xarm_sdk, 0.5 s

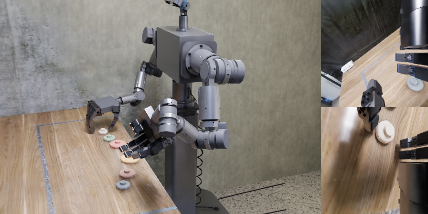R 340 -293 29, 5 3 -100, -86 50 -3, 78, tips -106 -34 153, -147 -116 151, -124 -136 153, -51 -80 42, -35 -101 40. L 345 399 206, 90 26 -36, 26 -96 -4, 66, tips -107 46 148, -132 115 147, -110 135 150, -47 84 40, -29 104 39. Base. Head 0 60. Camera 652 1705 878, -29 -89 -34, -95 31 0
right.set_servo_cartesian([340.0, -292.6, 28.8, -178.3, 2.8, -120.2])
right.set_gripper_position(408)
right.move_thumb(-105.8, -34.5, 153.1)
right.move_index(-147.4, -115.6, 151.3)
right.move_middle(-124.4, -135.7, 152.7)
right.move_ring(-51.4, -80.0, 41.6)
right.move_little(-35.2, -101.4, 40.4)
left.set_servo_cartesian([344.9, 398.9, 205.6, -173.6, -68.8, 9.4])
left.set_gripper_position(336)
left.move_thumb(-107.1, 46.3, 148.1)
left.move_index(-132.4, 115.4, 147.4)
left.move_middle(-109.7, 134.7, 149.9)
left.move_ring(-46.8, 83.6, 39.8)
left.move_little(-29.0, 103.8, 39.4)
base.move(0.0, 0.0, 0.0)
head.move(0.0, 59.9)

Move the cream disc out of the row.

right.set_servo_cartesian([340.0, -285.8, 22.2, -178.6, 2.7, -120.3])
right.set_gripper_position(239)
right.move_thumb(-105.8, -40.6, 149.8)
right.move_index(-131.8, -100.9, 149.9)
right.move_middle(-105.0, -115.8, 150.1)
right.move_ring(-51.7, -80.2, 41.0)
right.move_little(-35.2, -101.4, 40.3)
left.set_servo_cartesian([344.9, 398.9, 205.6, -173.6, -68.8, 9.5])
left.set_gripper_position(320)
left.move_thumb(-107.0, 45.9, 148.3)
left.move_index(-132.8, 115.8, 147.4)
left.move_middle(-110.0, 135.0, 150.0)
left.move_ring(-47.0, 83.8, 39.3)
left.move_little(-29.0, 103.8, 39.3)
head.move(0.0, 59.8)
